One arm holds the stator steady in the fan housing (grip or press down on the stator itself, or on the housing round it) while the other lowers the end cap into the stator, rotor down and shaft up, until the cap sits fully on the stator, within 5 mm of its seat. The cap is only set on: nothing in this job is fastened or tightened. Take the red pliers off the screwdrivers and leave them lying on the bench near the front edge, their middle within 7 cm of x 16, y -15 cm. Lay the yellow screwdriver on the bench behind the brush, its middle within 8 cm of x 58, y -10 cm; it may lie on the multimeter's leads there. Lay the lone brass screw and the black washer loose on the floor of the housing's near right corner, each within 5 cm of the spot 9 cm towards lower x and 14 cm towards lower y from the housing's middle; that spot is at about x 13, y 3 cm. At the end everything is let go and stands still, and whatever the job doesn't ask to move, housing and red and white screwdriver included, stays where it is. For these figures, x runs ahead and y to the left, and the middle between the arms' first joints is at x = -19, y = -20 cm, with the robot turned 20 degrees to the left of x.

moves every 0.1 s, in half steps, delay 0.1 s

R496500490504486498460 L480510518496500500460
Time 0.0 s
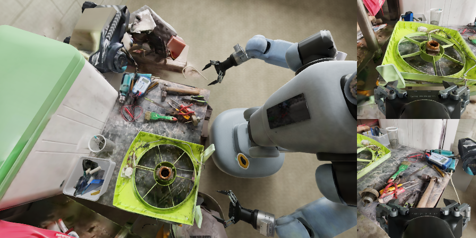C574 R534692369423560477471500596104e679650367 L537692204422560517523502597104e682653220

R494502480508472496460 L462520534494500500460
R490502472514456492460e458464632 L443524555492502502460e471522458
R488504464518444490460e432450661 L433530561490500502460e461528450
R488506460522438490462 L433534573492502502467
R488508460520438490475 L431532573492502502479
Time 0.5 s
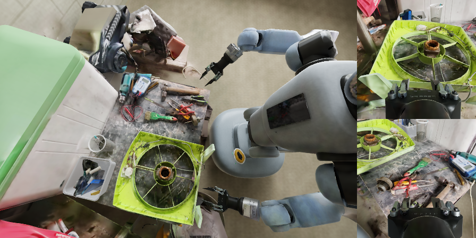C574 R532692361439568459438493578043e668643392 L525698214421561511521510597045e675659214

R487506458520436490489 L431532567490502502492e430556479
R484508460520438492500 L431530565492502502500e428544465
R484510460518438494500 L449526551494502500500
R486512460518436494500e335386586 L463520542496502498500
R484512462520436496500e305322570 L484512522
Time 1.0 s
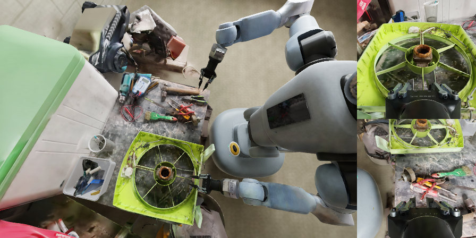C574 R530694349474579445405488528025e634625421 L509705227420560505520517597031e659669205

R486514470518444498500 L496506512496504500500e480490466
R494514490514466496500 L502504506
R496520488516460496500 L502504500
R492520466514442498500 L502504500
R482518460516434500500 Le488486470
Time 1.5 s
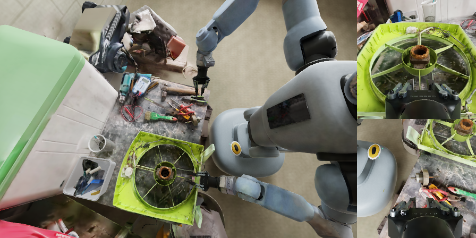C574 R527696341501586450403489480025e588581423 L508706229420560505521519596031e653666193

R484520462516436500500 Le484482462
R482520460514436502500e383484419
R483520458512436504500e397496417
R483520456512436504500 Le482482466
R483520456510436504500 Le479476456
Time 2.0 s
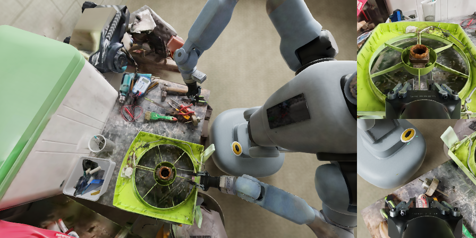C574 R524700330524592470433493426025e555572401 L508706229421560505521518596031e652664189

R481522456508436506500
R481524456508436506500
R483522454506436506500 Le480478464
R483524454506436506500e453536433 Le475472454
R485522458504442506500e463540448
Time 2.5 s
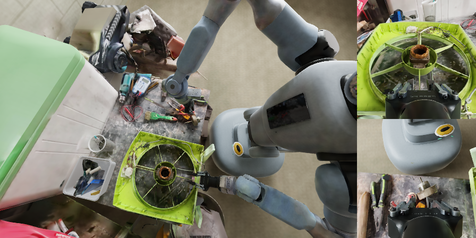C574 R519706320530595494488498401025e537574378 L508706229420560505520518596031e649660183

R487520456502448506500
R490516470502462504500 Le476476464
R496510476500474502500 Le471470456
R496506490500488500500e494518498
R500502494e498514506
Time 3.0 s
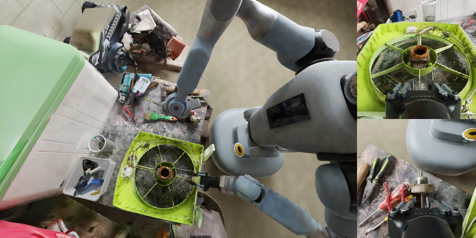C574 R516710313526596507525501403025e530580368 L508706229420560505521519596031e645656177

hold
hold
hold
hold
hold
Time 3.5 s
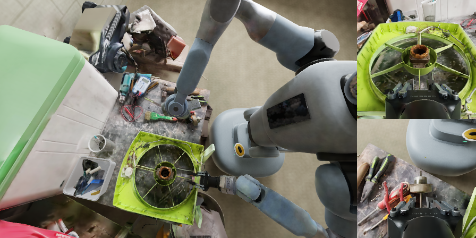C574 R516710312526596507525500403025e530582368 L508706229421560505521519596031e644656176

hold
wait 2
R500522496 L482512500
R498544494 L466524502
R502556496 L456532503e448518493
R500556498 L454534503e442514489
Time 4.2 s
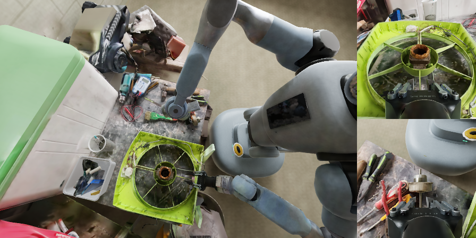C574 R516715312526596507525500403025e529586367 L504710230421561506520518596031e640658176

R500550498e494546502 L460530502
R502542500e496542506 L466526502
R502522498498502500476 L480514504500500498469
R500506498498502500476 L492504500500500500469e474486480
R498498498500500502486 L498498500500500500481e482480476
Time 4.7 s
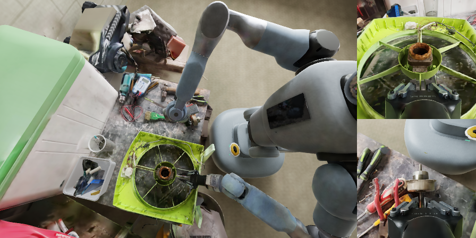C574 R516725312526596507525500403011e528594367 L496715230421561505520518596012e631662176

R500498498500500500495 L502502500
R500500498500500500495
R498500498500500500495
hold
R502492500496500516495
R506486500492500530495
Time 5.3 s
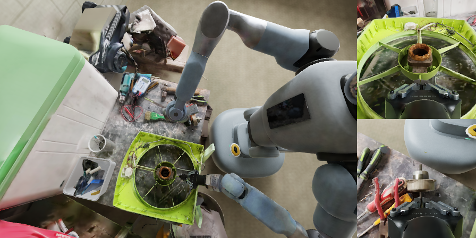C574 R515725312523597506524500403007e528594369 L496715230421561505521518596003e629660173

R516476500487498544495
R524468496483498556495
R534462496481496560495
R542464497483494558495
R532460484479486554495
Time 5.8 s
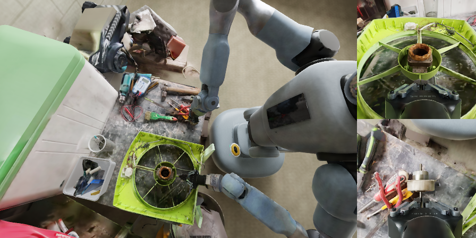C574 R514718312473596494524500403007e537588387 L496715230421561505520518596003e629660173

R520458470473478550495
R499454456470466540495
R487452446470456532495
R463444444470454534495
R461446446470456534495
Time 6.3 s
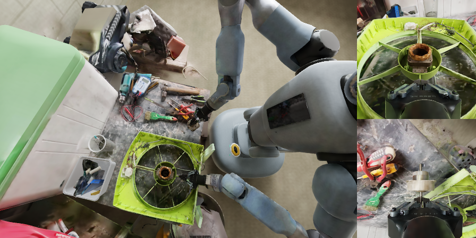C574 R512703297445568451558489419007e544589397 L496715230421561505521518596003e629660173

R451446437468456536495
R445446429468456536495
R437454419472462532495
R433456407476464530495e476562482
R433460393478470526495e470572472
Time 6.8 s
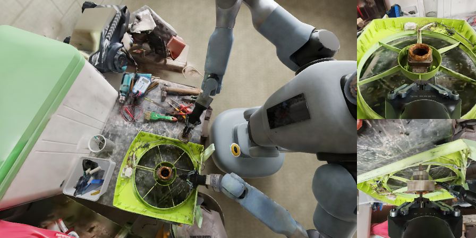C574 R502691278456537418586491449007e544593397 L496715230421561505521518596003e629660173

R429470397482478520495
R435472391484480520495
R433470391484482518495e461566436
R439476403486484516495e473568444
R441478415486486514495
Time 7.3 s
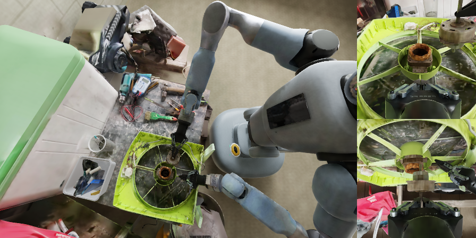C574 R488683249471518406596500471007e535608384 L496715230421561505521518596003e629660173

R455482439490490510495
R462484460494496508495
R478490482496498504495
R492490492e502514500
R496492498e504510506
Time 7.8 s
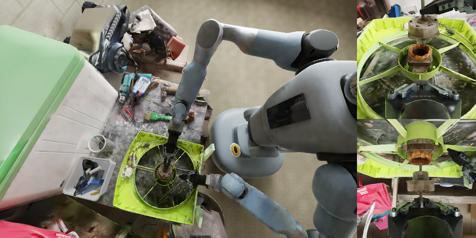C574 R481681237478511403597504478007e531615374 L496715230421561505521518596003e629660173

R496492498
R496492498
R496492498
R498492498
R500494500
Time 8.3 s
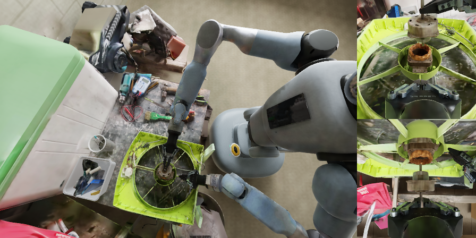C574 R480681237477510403597504478007e531617374 L496715230421561505521518596003e629660173

hold
hold
R500516494494500504495
R498536490488500506495
R498556490494500500495
R494554494
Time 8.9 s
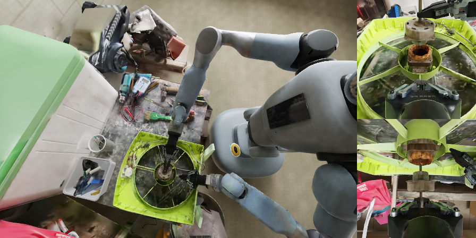C574 R481684236478504403597505478007e531622372 L496715230421561505521518596003e629660173

R490542494e508542486
R494544494e510544486
R496544494
R496540494
R496532496
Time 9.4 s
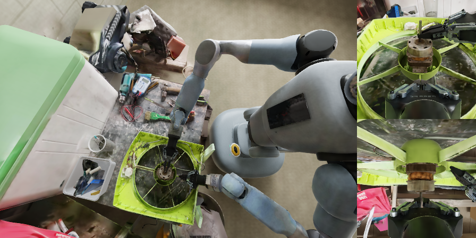C574 R479695234478504403597505478007e532631367 L496715230421561505521518596003e629660173

R496524498
R498512498
hold
hold
hold
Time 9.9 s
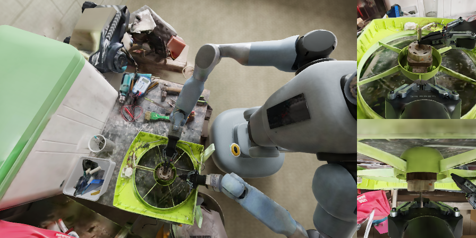C574 R479699233477505403597505478007e533634365 L496715230421561505521518596003e629659173

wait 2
R500500500500500500519
R500500500500500500519
R506492524500500500515 Le486484482
R513486548502502498500 Le480478478
R515480576514512488525 L498500500500502500522
R525480588524520476525 L498500500502500500522
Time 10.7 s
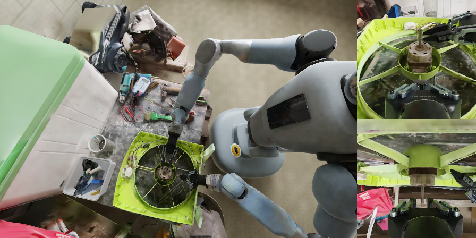C574 R479696240474506404597503474028e534630372 L496715230421561505521519596005e627657171

R535474590530526466517 L516482498502500502517
R541478587536530460505 L534466498502500502506e504450464
R545476585536530460500 L548456499e509434454
R543478587536532460500e529396548 L554452499
R539490592538532462500e526406532 L560448491
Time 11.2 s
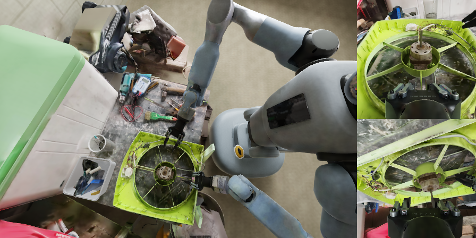C574 R483693266457546423582486445049e541605394 L503710229421561505521518596024e629647165

R535498594538530462500 L562446483
R533512600538532462500 L560446477
R527514602538534464500 L560446473
R527526604538534462500 L548458479
R523534606538534462500 L538476492
